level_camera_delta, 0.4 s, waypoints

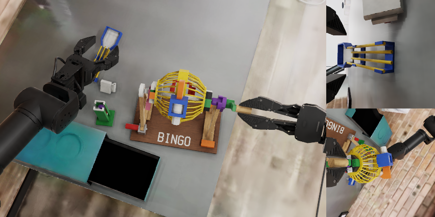R 195 772 269, -90 30 32, 14 -50 86, 17. L -181 952 551, 40 41 82, -90 0 44, 75. Camera 1013, 0 94 33, 100 0 0

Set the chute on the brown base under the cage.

R500500500500500500494 L511513524500500500501
